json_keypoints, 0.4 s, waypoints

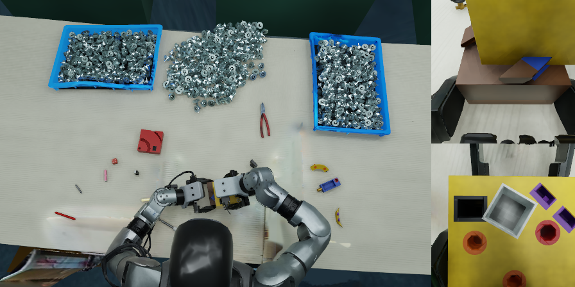R 243 -36 63, -13 49 -86, 97 23 -1, 72. L 248 4 11, 21 -89 -41, -97 -23 0, 72. Camera 42 -8 1158, 31 1 -95, 7 -100 1
{"right": {"points": [258.4, -94.2, 166.3, 198.3, -46.4, 63.2, 287.9, -24.9, 62.1]}, "left": {"points": [223.2, 110.3, 60.4, 203.2, -6.5, 10.6, 293.1, 14.4, 11.0]}}

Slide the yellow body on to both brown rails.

{"right": {"points": [264.9, -85.3, 164.8, 224.0, -33.2, 61.5, 273.8, -21.4, 60.4]}, "left": {"points": [225.1, 111.5, 60.9, 205.7, -5.1, 11.0, 294.5, 15.6, 11.4]}}
